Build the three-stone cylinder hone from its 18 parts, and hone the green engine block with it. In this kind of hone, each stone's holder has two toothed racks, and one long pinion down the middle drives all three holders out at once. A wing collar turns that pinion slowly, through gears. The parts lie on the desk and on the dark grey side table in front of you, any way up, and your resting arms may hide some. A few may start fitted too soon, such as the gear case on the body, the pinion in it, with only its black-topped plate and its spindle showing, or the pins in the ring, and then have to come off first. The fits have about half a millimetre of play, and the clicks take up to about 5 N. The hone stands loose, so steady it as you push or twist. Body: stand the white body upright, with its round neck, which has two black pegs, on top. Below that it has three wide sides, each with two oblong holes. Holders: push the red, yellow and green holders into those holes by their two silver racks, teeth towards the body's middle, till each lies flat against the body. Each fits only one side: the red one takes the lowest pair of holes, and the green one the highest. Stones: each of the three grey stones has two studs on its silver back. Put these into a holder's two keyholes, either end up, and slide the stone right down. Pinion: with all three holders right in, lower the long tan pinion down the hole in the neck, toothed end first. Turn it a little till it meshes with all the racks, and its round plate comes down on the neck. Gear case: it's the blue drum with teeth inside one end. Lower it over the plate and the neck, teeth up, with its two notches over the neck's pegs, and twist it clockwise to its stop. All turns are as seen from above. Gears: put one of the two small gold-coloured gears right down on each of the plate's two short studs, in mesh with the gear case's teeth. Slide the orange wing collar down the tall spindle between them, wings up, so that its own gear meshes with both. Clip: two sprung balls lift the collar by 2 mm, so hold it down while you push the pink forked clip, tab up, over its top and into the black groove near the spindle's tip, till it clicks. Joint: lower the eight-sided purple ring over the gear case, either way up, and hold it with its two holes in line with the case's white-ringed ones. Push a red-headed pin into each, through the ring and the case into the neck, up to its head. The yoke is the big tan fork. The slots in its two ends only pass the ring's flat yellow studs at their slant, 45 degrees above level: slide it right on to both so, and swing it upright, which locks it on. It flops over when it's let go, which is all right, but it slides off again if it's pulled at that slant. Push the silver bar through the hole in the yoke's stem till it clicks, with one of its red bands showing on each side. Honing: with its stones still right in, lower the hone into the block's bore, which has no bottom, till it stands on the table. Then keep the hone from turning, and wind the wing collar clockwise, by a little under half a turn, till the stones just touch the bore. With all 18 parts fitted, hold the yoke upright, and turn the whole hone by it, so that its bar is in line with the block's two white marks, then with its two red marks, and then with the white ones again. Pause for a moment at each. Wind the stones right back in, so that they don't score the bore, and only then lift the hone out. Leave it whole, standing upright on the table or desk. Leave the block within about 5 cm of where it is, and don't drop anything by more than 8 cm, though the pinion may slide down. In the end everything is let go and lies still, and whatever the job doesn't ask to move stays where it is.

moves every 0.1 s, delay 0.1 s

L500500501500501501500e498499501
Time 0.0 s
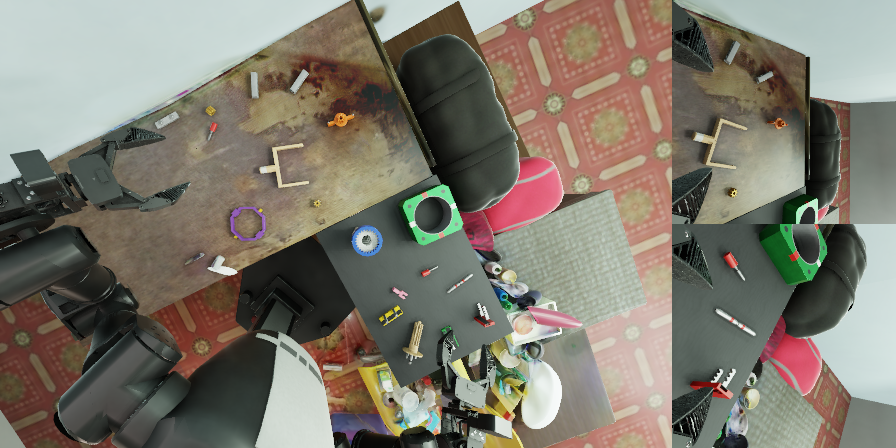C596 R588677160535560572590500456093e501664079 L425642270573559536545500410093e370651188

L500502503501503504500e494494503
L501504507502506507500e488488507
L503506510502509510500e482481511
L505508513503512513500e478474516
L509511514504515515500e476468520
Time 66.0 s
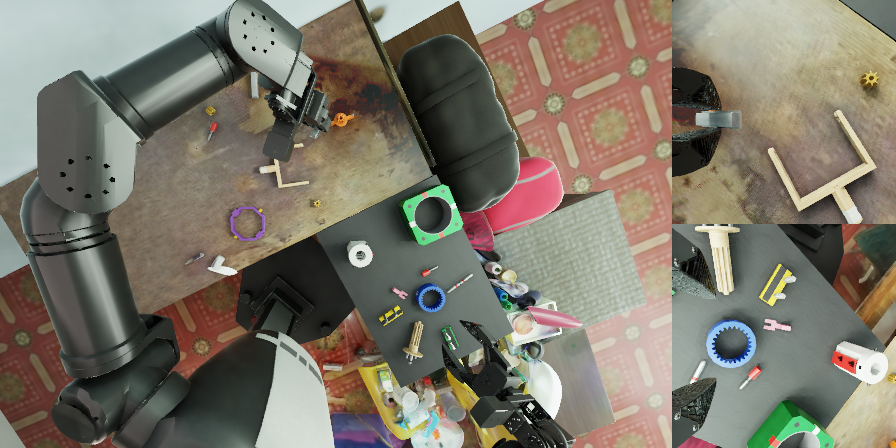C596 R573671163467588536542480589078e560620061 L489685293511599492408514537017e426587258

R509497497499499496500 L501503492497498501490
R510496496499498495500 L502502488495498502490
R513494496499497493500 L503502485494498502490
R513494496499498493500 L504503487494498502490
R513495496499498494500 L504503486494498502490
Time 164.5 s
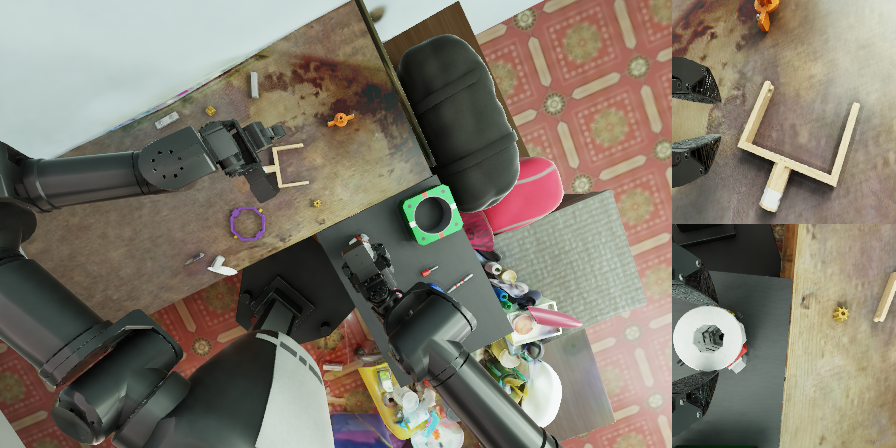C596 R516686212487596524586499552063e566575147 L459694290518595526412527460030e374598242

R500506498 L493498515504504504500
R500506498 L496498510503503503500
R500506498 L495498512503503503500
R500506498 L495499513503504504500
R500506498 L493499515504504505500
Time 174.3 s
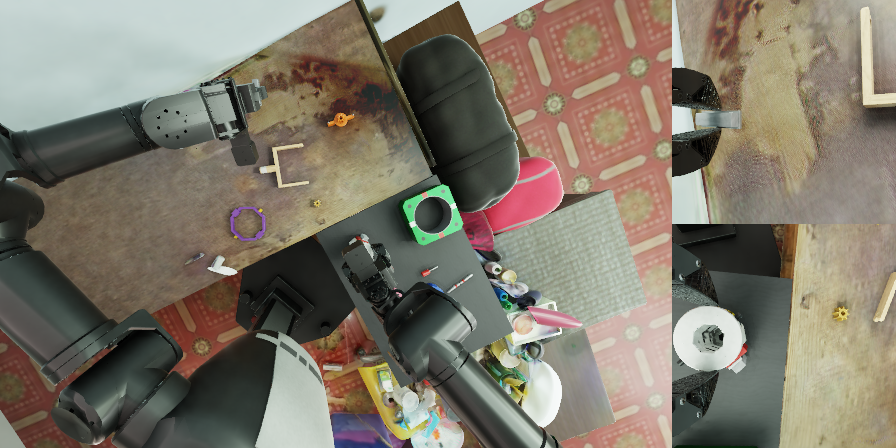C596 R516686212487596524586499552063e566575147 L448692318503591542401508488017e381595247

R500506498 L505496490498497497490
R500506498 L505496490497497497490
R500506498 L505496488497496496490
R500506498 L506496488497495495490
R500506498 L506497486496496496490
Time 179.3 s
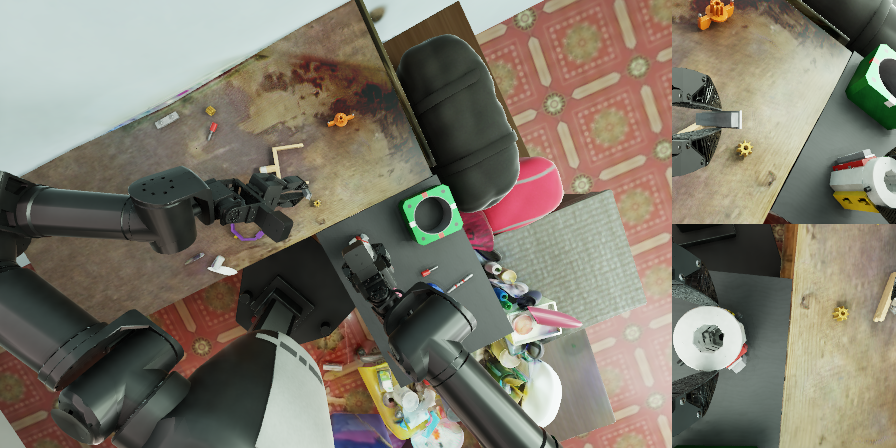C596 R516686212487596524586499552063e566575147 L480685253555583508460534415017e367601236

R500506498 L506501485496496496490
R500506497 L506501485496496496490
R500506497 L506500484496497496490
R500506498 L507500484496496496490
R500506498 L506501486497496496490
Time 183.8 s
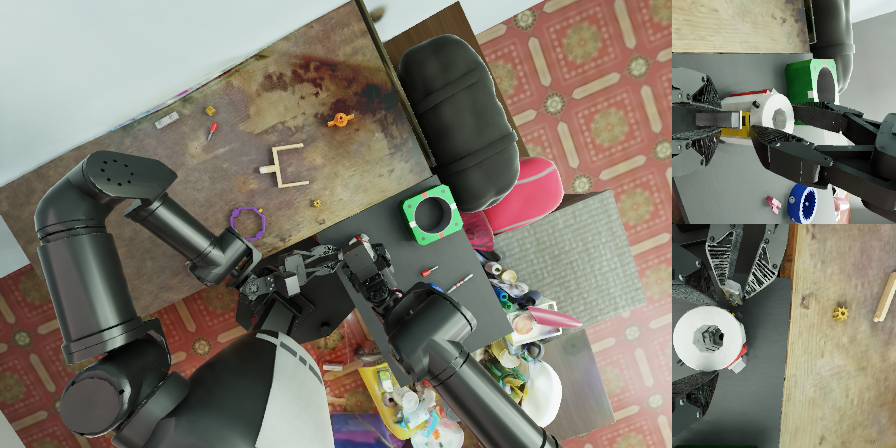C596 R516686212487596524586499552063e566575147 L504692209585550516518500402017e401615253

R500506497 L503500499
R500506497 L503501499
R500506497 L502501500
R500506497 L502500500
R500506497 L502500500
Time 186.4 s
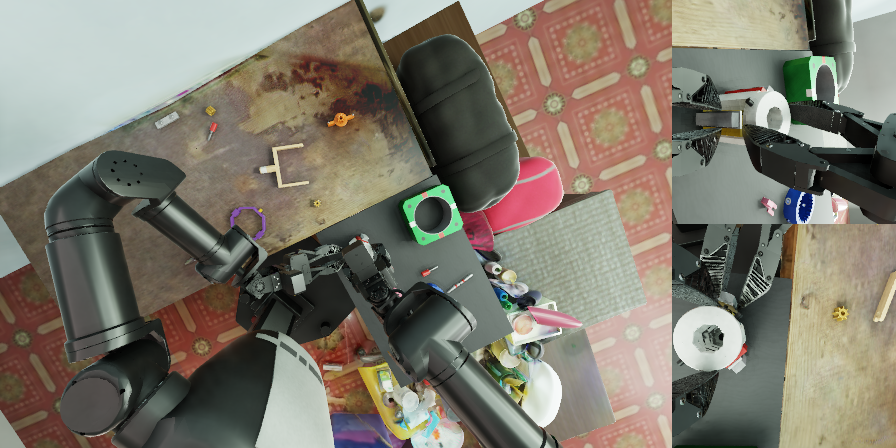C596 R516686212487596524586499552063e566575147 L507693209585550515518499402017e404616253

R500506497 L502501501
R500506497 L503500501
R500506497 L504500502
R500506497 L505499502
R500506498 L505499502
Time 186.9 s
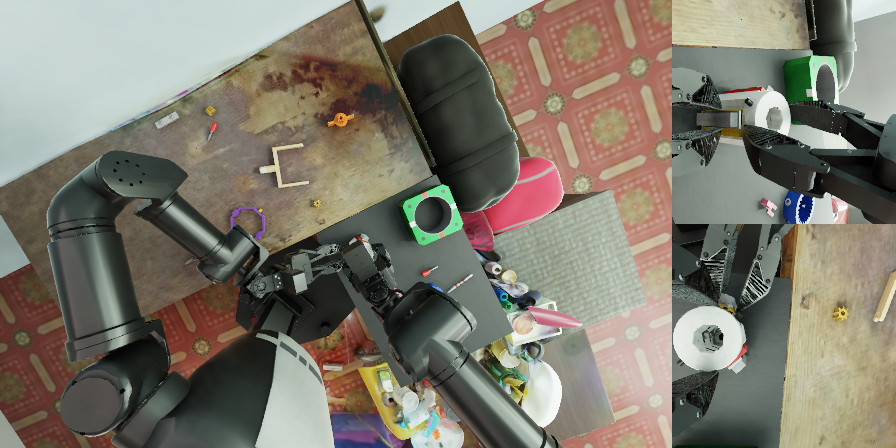C596 R516686212487596524586499552063e566575147 L508694209585550515518499402017e404616253

R500506498 L504500502
R500506497 L504501502
R500506497 L504501502
R499506497 L503502501
R499506497 L503503500
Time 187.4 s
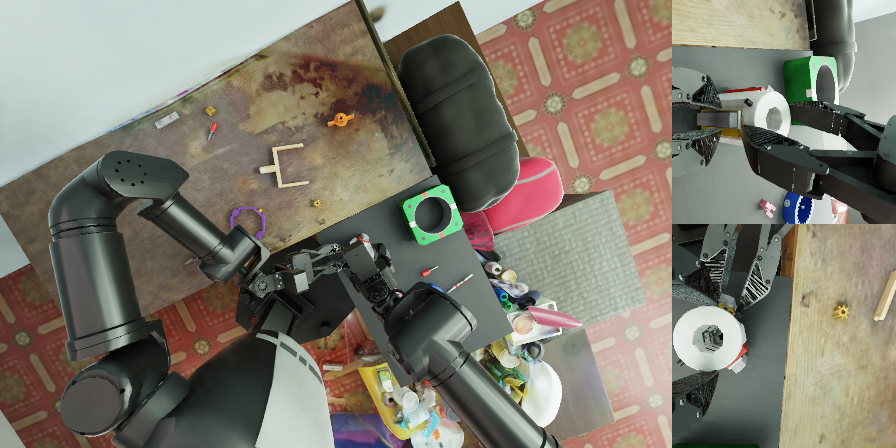C596 R517686212488596524586498552063e566575147 L508694209585550516519498402017e405616254

R499506497 L503503500
R499506497 L503504500
R499506497 L502505499
R498506497 L502506499
R498506497 L502506499
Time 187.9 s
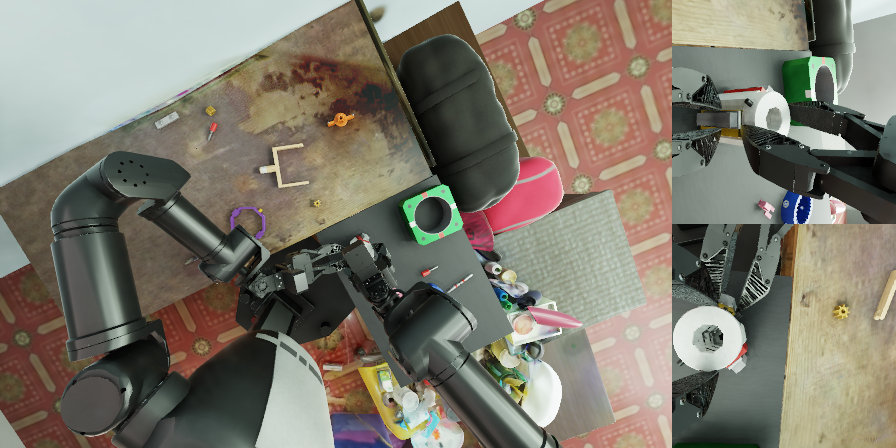C596 R517686212488596524586498552063e567575147 L508694209585549516519498402017e405617253

R498506497 L501506499
R498506496 L501507499
R498506496 L501508500
R499506497 L500508500
R499506497 L500508499
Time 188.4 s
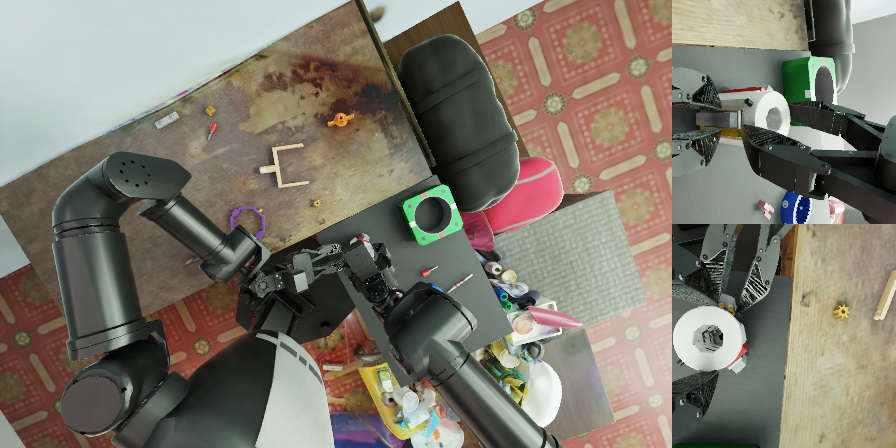C596 R517686212488596524586498552063e567575147 L509694210586549516519498402017e406617253

R498506497 L500508499
R498506497 L500508499
R498506496 L500508499
R498506497 L500508499
R499506497 L500508499
R498506496 L500508499
R498506497 L500508499
R499506497 L500508499
R498506496 L500508499
R498506496 L500508499
R499506497 L500508499
R499506497 L500508499
R498506497 L501505500500500503490
R498506497 L502501500500500504490
R498506497 L503500501501500504490
R498506496 L504498501
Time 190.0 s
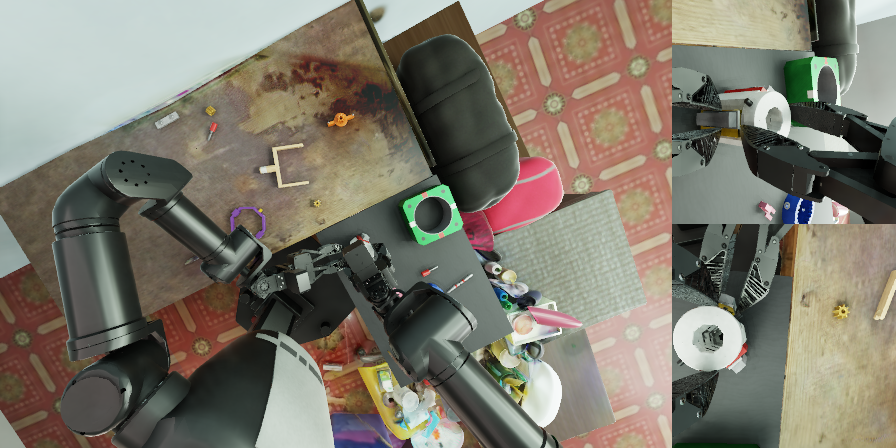C596 R517686212488596524586498552063e567575147 L509694210584552517520498402017e406617254

R498506496 L504499501
R498506497 L503501502
R499506497 L503501501
R498506496 L503502501
R498506496 L503503501
R498506497 L503504500
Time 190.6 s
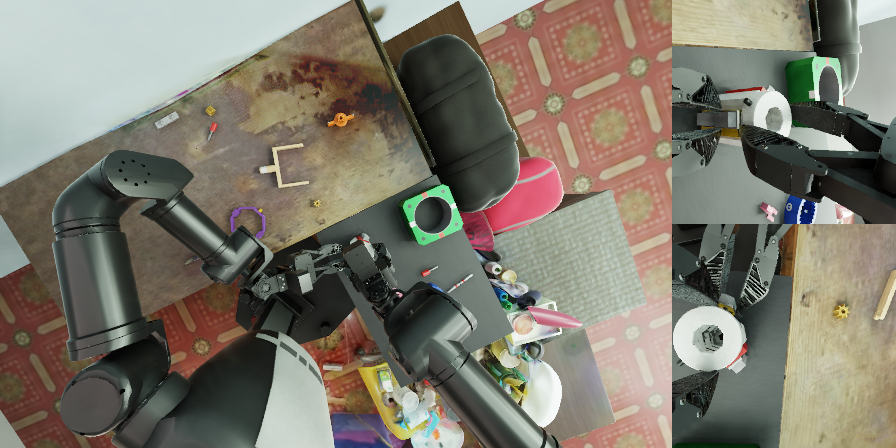C596 R517686212488596524586498552063e567575147 L509694210583553517520499402017e407616254

R498506497 L503504500
R498506496 L503505500
R498506496 L503506500
R498506496 L502507500
R498506496 L502508500
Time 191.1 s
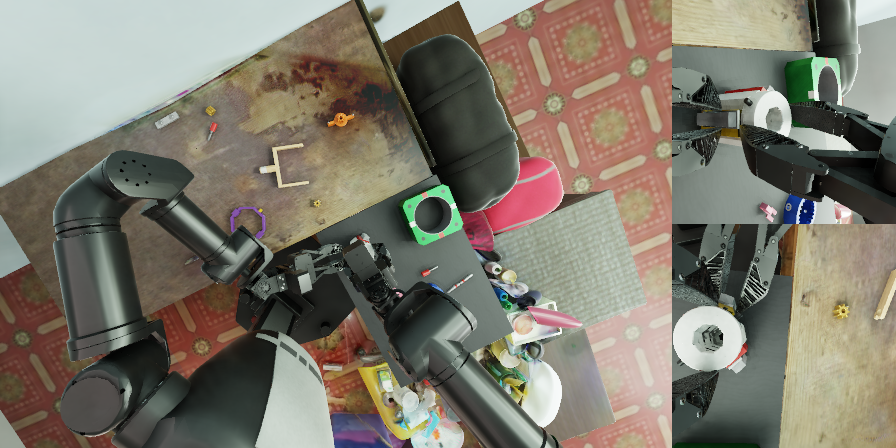C596 R517686212488596524586498552063e567575147 L509694210584552517521499402017e407616254

R498506496 L502509500
R498506496 L502510501
R498506496 L502510501
R498506496 L502510500
R498506496 L502510500
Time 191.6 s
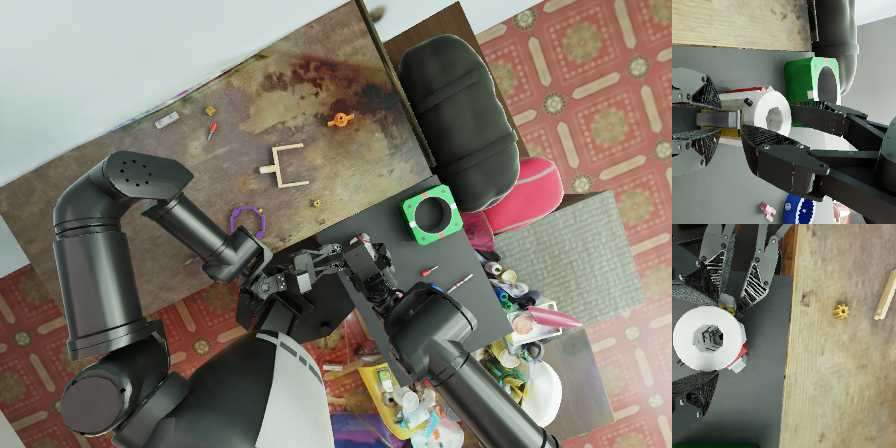C596 R517686212488596524586498552063e567575147 L509694210584551517520499402017e407616254

R498506496 L502510501
R498506496 L502510501
R498506496 L502510500
R498506496 L502510500
R498506496 L502510501
R498506496 L502509501
R498506496 L502509500
R498506496 L502510500
R498506496 L502510501
R498506496 L502509501
R498506496 L502509500
R498506496 L502506501500501503490
R498506496 L503503501500500504490
R498506496 L504501501501500504490
R498506496 L504498501501501503490
R498506496 L505499502
R498506496 L505499503
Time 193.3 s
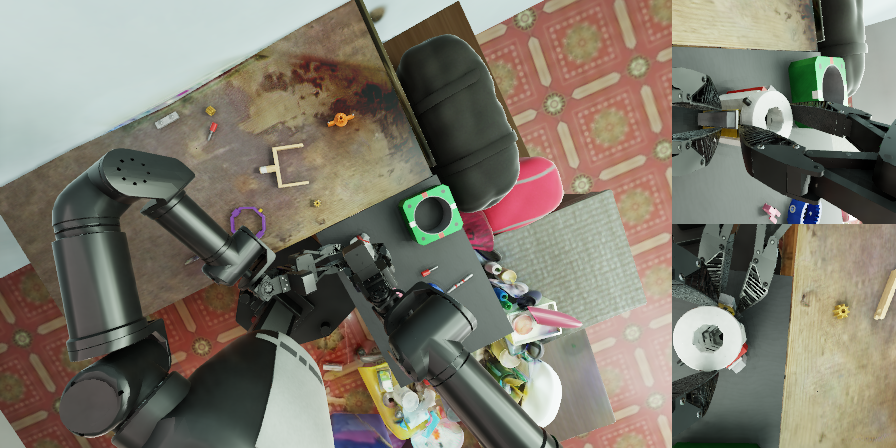C596 R517686212488596524586498552063e567575147 L509694210581556517521500402017e408615254

R498506496 L505501503
R498506496 L504502503
R498506496 L504503503
R497506496 L503503502
R497506496 L503504501
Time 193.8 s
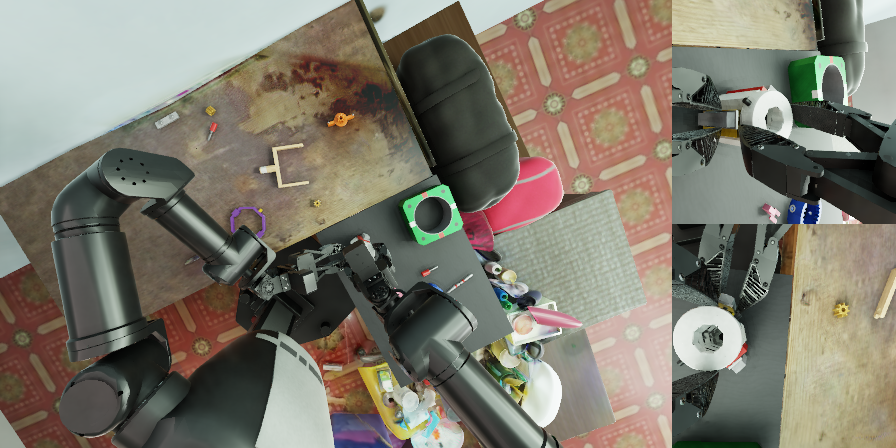C596 R517686212488596524586498551063e567575147 L509694210581556517520499402017e408615255

R497506496 L503504501
R497506496 L503505501
R497506496 L503506501
R497506496 L503507501
R497506496 L503508500
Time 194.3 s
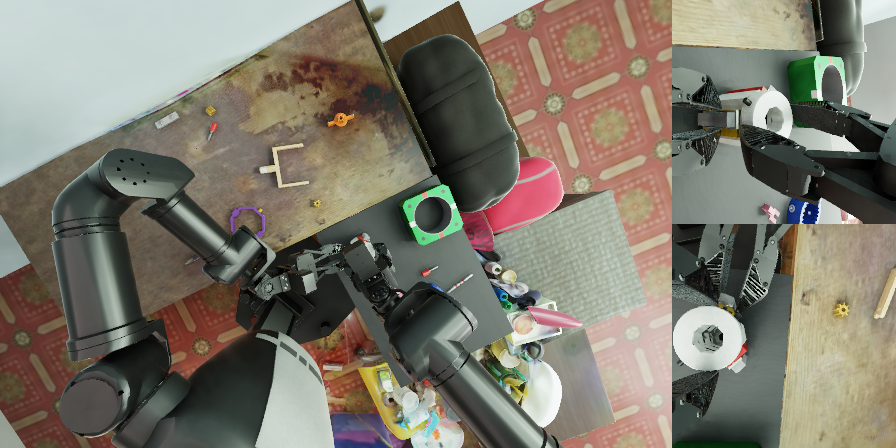C596 R517686213488596524586498551063e567575147 L509694210582555517520500402017e408615254

R497506496 L503508500
R497506496 L503509501
R497506496 L503510501
R497506496 L502511501
R497506496 L502512501
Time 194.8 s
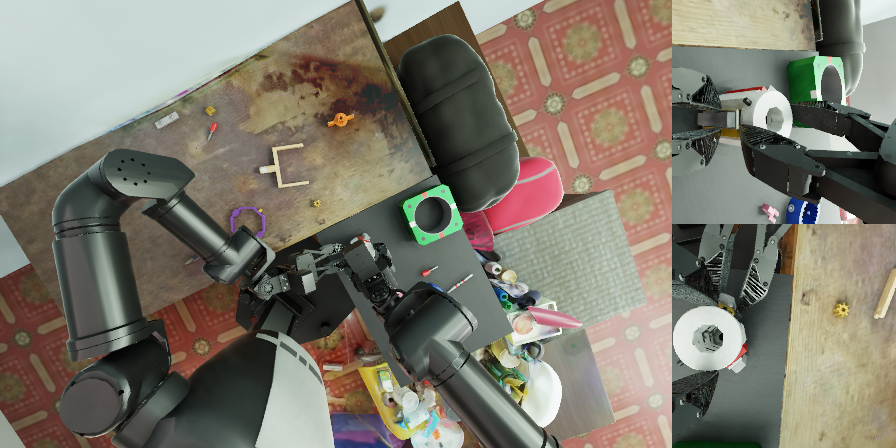C596 R517686213488596524586498551063e567575147 L509694210582555517520500402017e408615254

R497506496 L502512501
R497506496 L503512501
R497506496 L503512501
R497506496 L503512501
R497506496 L503512501
R497506496 L503512501
R497506496 L503512501
R497506496 L503512501
R497506496 L503512501
R497506496 L503512501
R497506496 L503512501
R497506496 L502512501
R497506496 L502512501
R497506496 L503512501
R497506496 L503508501500500503490
R497506496 L503505501500500504490
R497506496 L503502501500500504490
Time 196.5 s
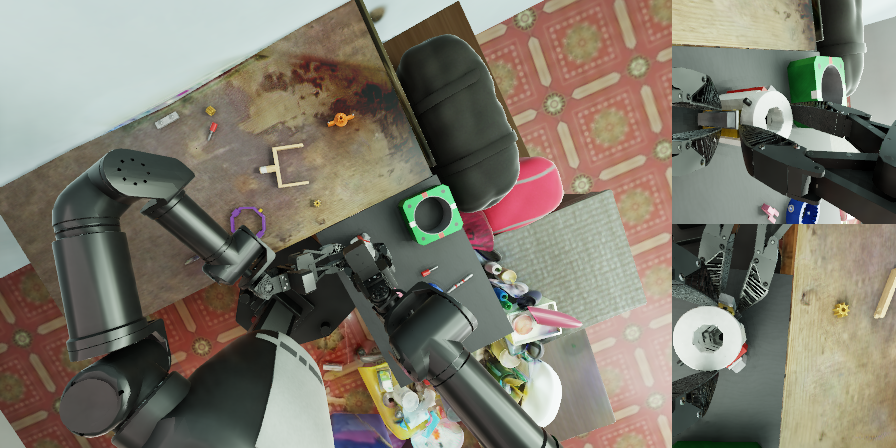C596 R517686213488596524586498551063e567575147 L509694210581556517521499402017e408615254

R497506496 L504498501500501504490
R497506496 L504499502
R497506496 L505499503
R497506496 L504501503
R497506496 L504502503
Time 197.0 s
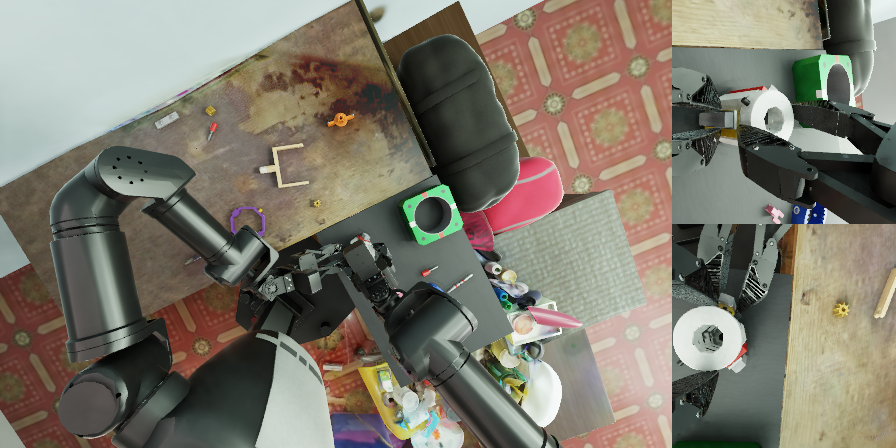C596 R517686213488596524586498551063e567575147 L509694210578560516521499402017e409613255

R497506496 L504503503
R496506496 L503504502
R496506495 L503504501
R496506495 L503505501
R496506496 L503506501
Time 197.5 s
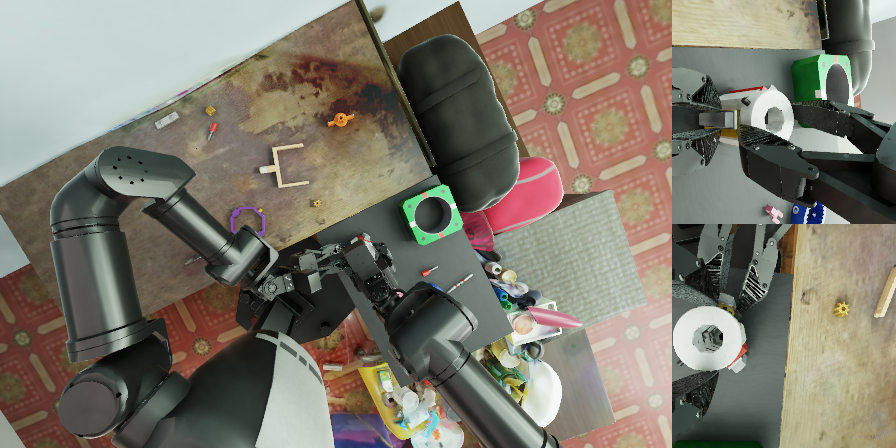C596 R518686213488596524586498551063e567575147 L509694210579559516520499402017e409613255

R496506495 L503507501
R496506495 L503508501
R496506496 L503509501
R496506495 L503509501
R496506495 L503510501
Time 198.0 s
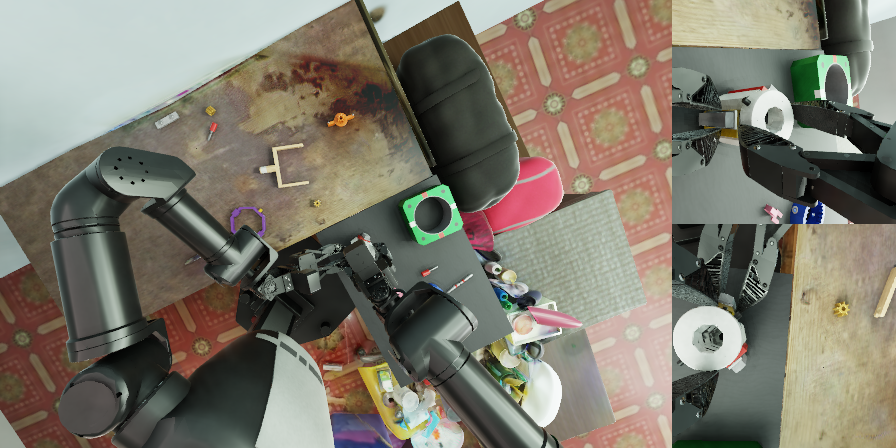C596 R518686213488596524586498551063e567575147 L509694210579559516520499402017e409613255

R496506495 L503511501
R496506495 L503512501
R496506495 L503513501
R496506495 L503513501
R496506495 L503513501
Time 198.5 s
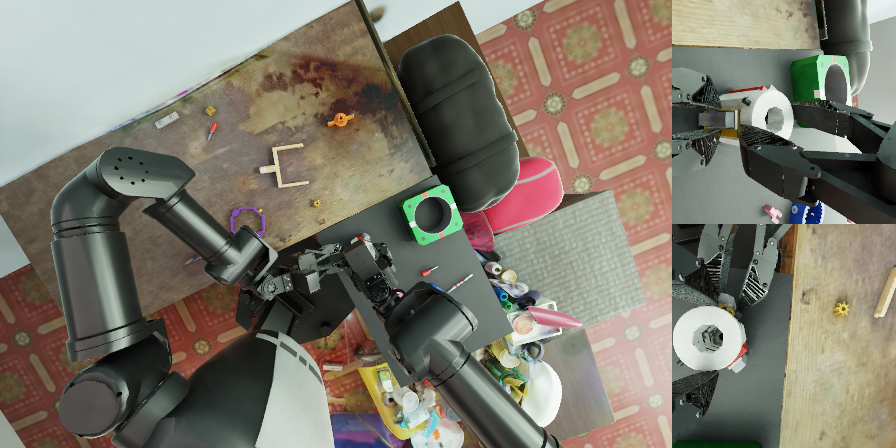C596 R518686213488596524586498551063e567575147 L509694210580558516520499402017e409613255

R496506495 L503513501
R496506495 L503513501
R496506495 L503513501
R496506495 L503513501
R496506495 L503513501
R496506495 L503513501
R496506495 L503513501
R496506495 L503513501
R496506495 L503513501
R496506495 L503513501
R496506495 L503513501
R496506495 L503513501
R496506495 L502511501
R496506495 L502509501500500503490
R496506495 L501506501500500504490
R496506495 L501504501500500504490
R496506495 L501501501500500503490
R496506495 L500499501500500503490
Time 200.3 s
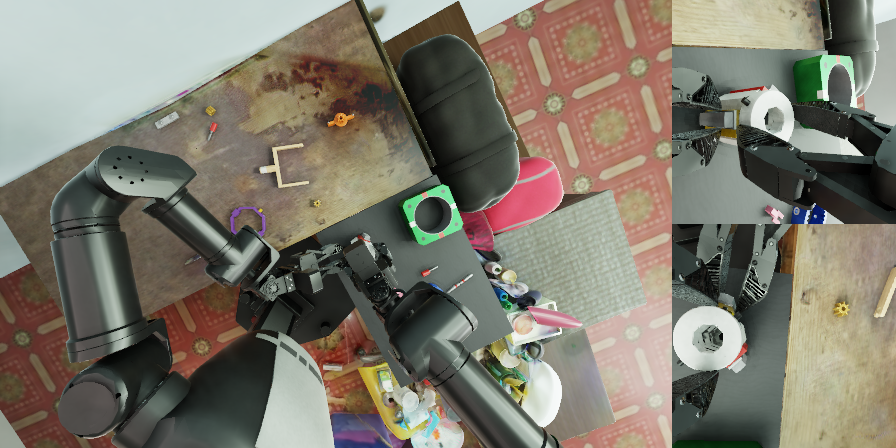C596 R518686213488596524586498551063e567575147 L509695210577561516521499402017e410613255

R496506495
R496506495 L500498501
R496506495 L498498500
R496506495 L497499500
R496506495 L496499500
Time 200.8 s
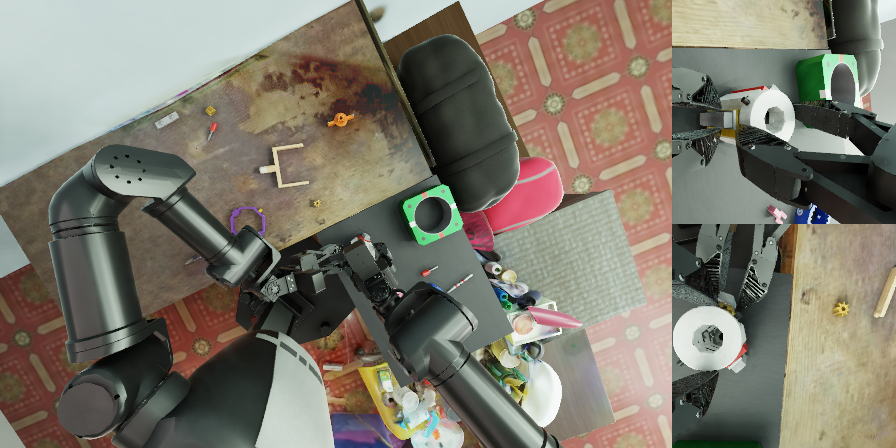C596 R518686213488596524586498551063e567575147 L509694210576563516521499402017e410611256

R496506495 L496500500
R496506495 L495500500
R496506495 L495500500
R497506495 L496501500
R497506495 L497501500
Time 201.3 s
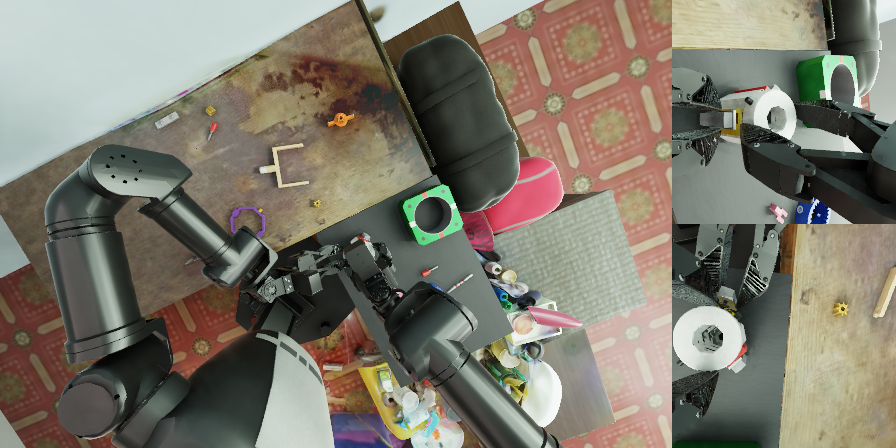C596 R517686213488596524586498551063e567575147 L508694209576563516521499402017e409611255

R496506495 L496501500
R496506495 L496501500
R497506495 L495501501
R497506495 L495501501
R496506495 L496501501
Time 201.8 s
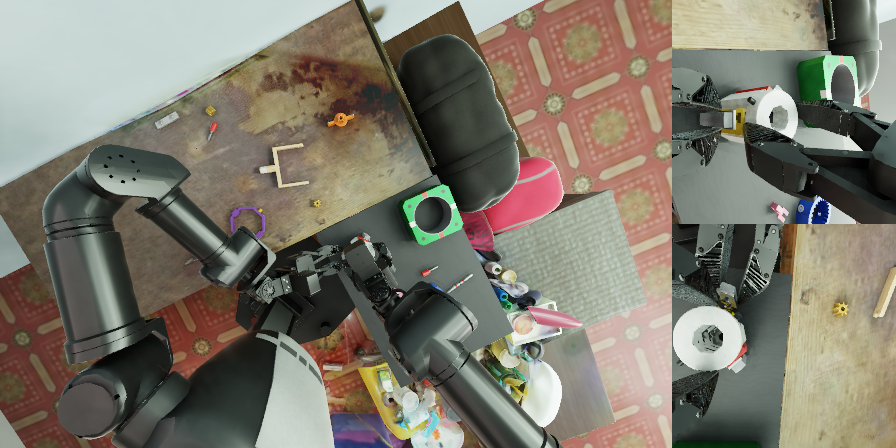C596 R517686213488596524586498551063e567575147 L507694209576563516521499402017e408611255

R497506495 L499501501
R497506495 L501501501
R496506495 L501501501
R496506495 L502500502
R497506495 L502500502
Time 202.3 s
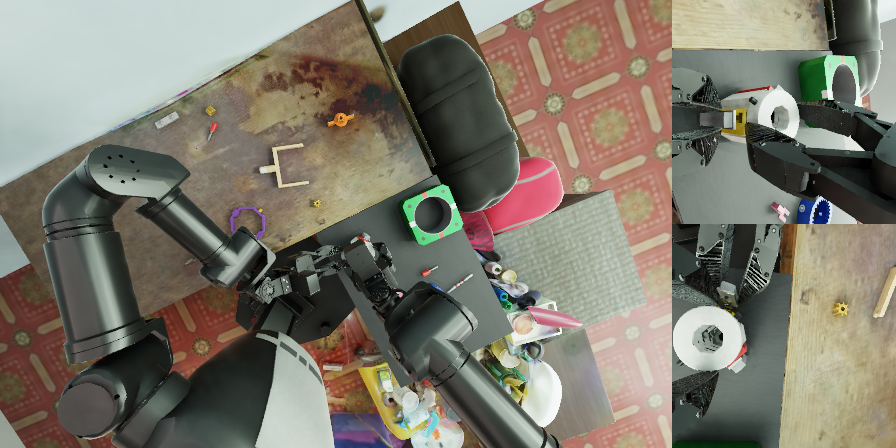C596 R517686213488596524586498551063e567575147 L506694209576563516521499402017e408611255

R497506495 L502500502
R497506495
R496506495
R496506495
R497506495
R497506495
R497506495
R497506495
R497506495
R497506495
R496506495
R497506495
R497506495
R496506495
R497506495 L501499501500501502490
R497506495 L502499503499501505490
R497506495 L505496502
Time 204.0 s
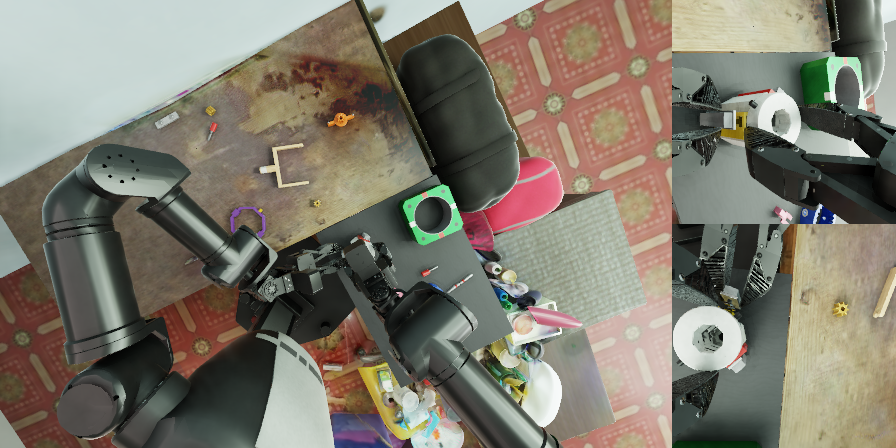C596 R517686213488596524586498551063e567575147 L507695210574565516521500402017e409610256

R497506495 L507496500
R497506495 L503500499
R497506495 L502501500
R497506495 L503501500
R497506495 L503501501
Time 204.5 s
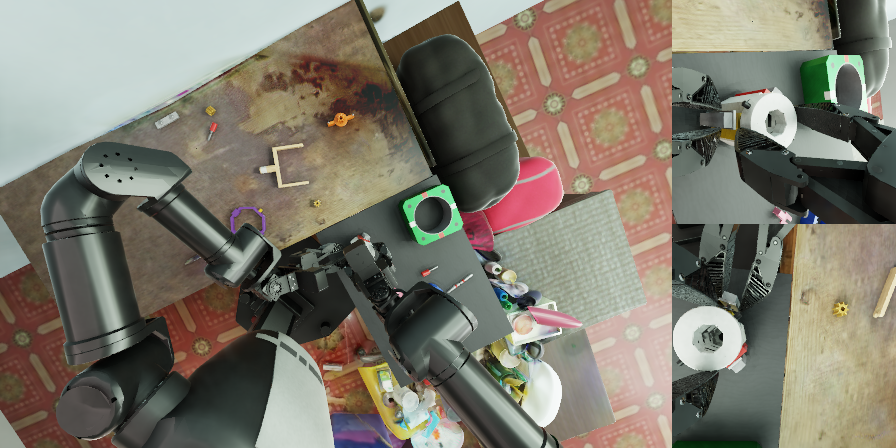C596 R517686213488596524586498551063e567575147 L508694211573567515520500402017e410609256

R497506495 L504499501
R497506495 L506498502
R497506495 L507498502
R497506495 L508497503
R496506495 L508497503
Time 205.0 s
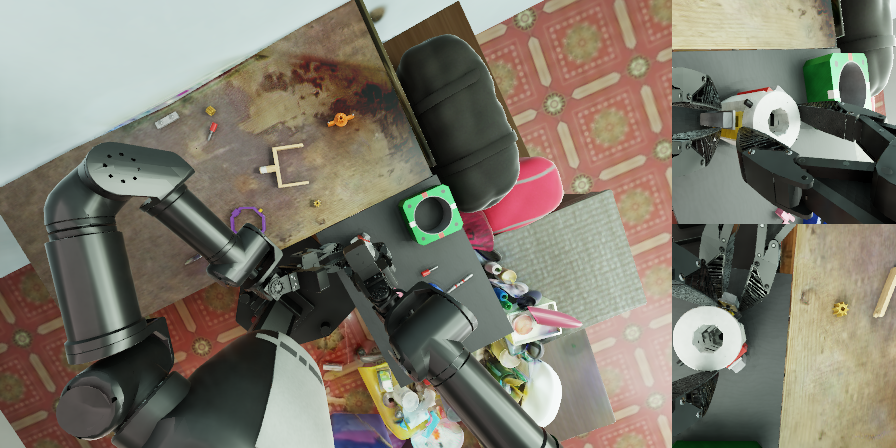C596 R517686213488596524586498551063e567575147 L508695210572568515520500402017e411609256

R496506495 L508497502
R496506494 L508498501
R496505494 L508498501
R496505494 L507497501
R496506494 L507496501
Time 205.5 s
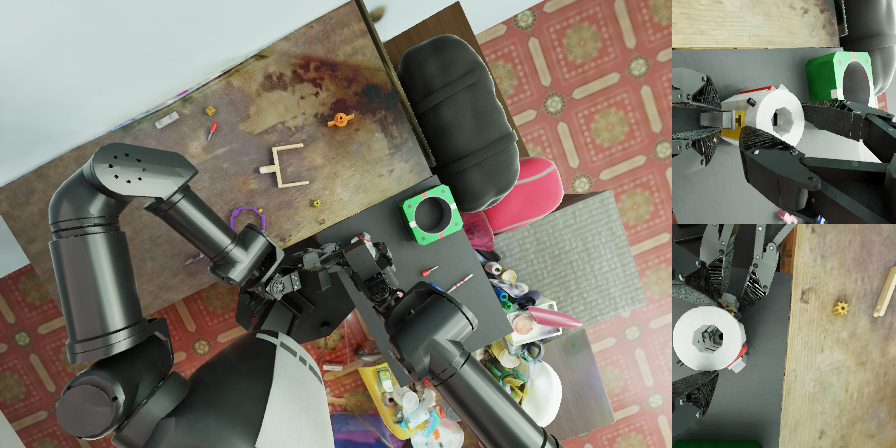C596 R518686213488596525586497551063e567575147 L508697210572568515520500402017e412610256

R496506494 L507496501
R496505494 L507497500
R496505494 L507497501
R496506494 L507498501
R496506494 L507499501
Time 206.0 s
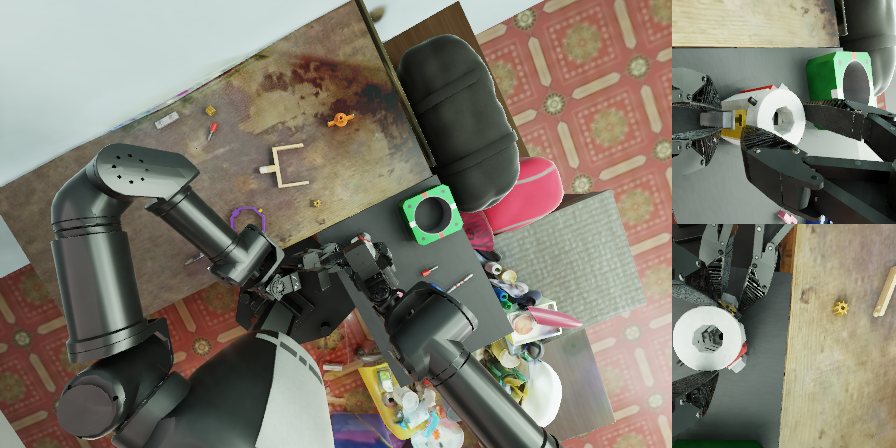C596 R518686213488596525586497551063e567575147 L508697210572568515521500402017e413610256

R495505494 L506500501
R495505494 L506500501
R495506494 L505501501
R495505494 L505501501
R495505494 L505502501
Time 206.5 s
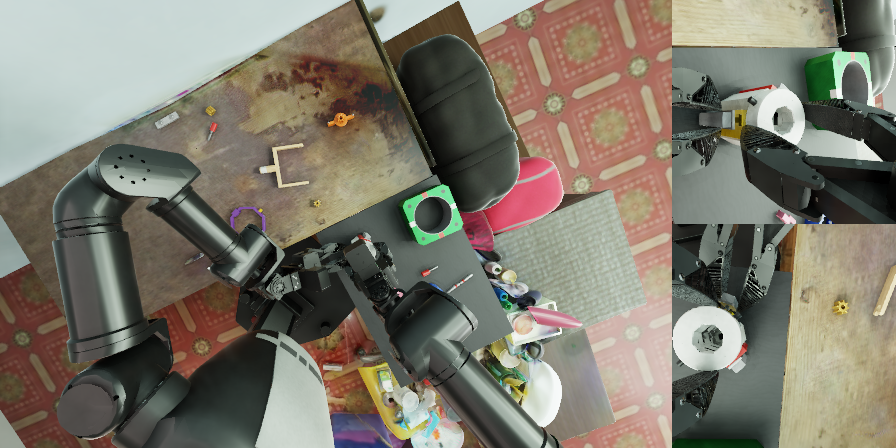C596 R518686213489596525586497551063e567575147 L509697210573567515521500402017e413611256

R495505494 L504503501
R495505494 L504503500
R495505494 L504502500
R495505494 L504502500
R495505494 L503502500
R495505494 L503502500
R495505494 L503502500
R495505494 L503502500
R495505494 L503502500
R495505494 L503502500
R495505494 L503502500
R495505494 L503502500
R495505494 L503501500
R495505494 L503501500
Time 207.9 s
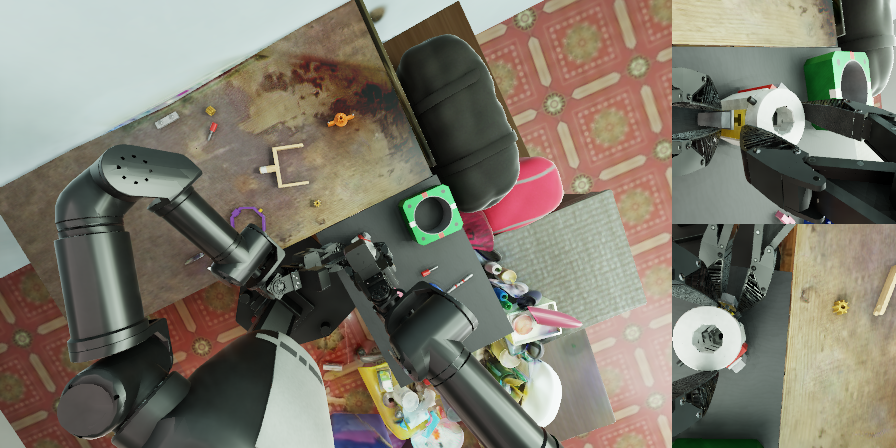C596 R518686213489596525586497551063e567575147 L509698210573567515521500402017e413611256

R495505494 L501499500
R495505494 L500498500
R495505494 L499495500
R495505494 L499492500
R495505494 L498493499
R495505494 L498494499
R495505494 L497497500
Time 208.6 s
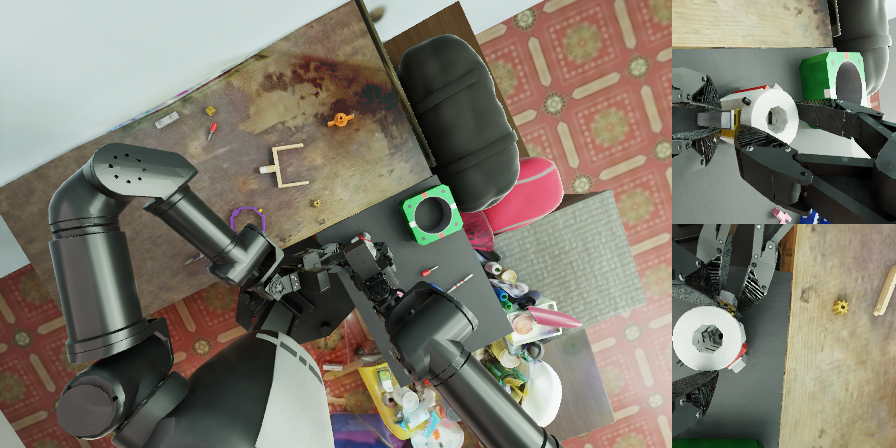C596 R518686213489596525586497551063e567575147 L509695210574566515520500402017e412610256

R495505494 L496499500
R495505494 L496500499
R495505494 L496500498
R495505494 L496500499
R495505494 L496500499
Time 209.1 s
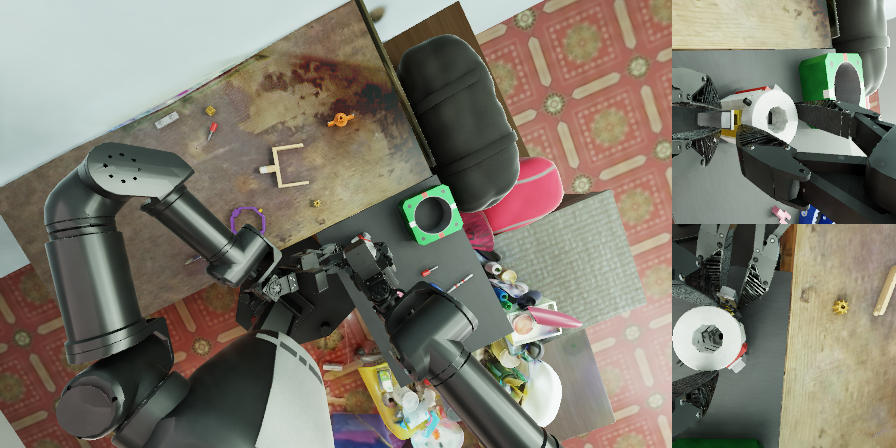C596 R518686213489596525586497551063e567575147 L508694210574566515520500402017e411609256

R495505494 L496500499
R495505494 L497500499
R495505494 L498501500
R495505494 L500500500
R495505494 L501500500
R495505494 L502500500
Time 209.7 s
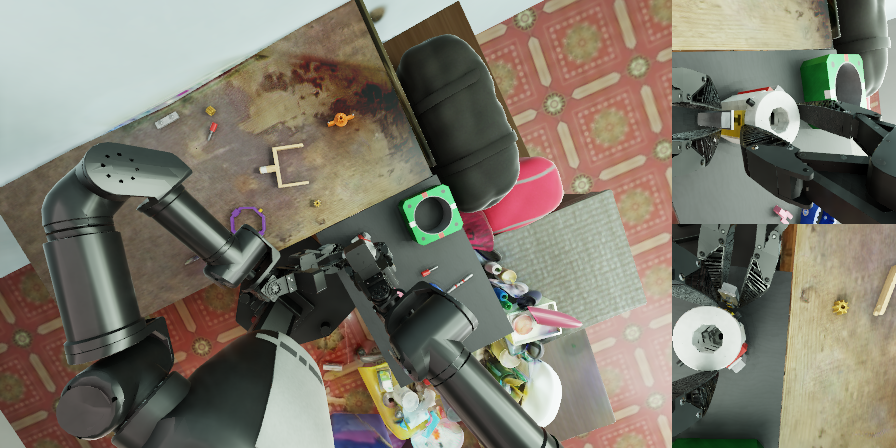C596 R518686213489596525586497551063e567575147 L507694210573566515520500402017e410609256

R495505494 L503500500
R495505494 L502499501
R495505494
R495505494
R495505494
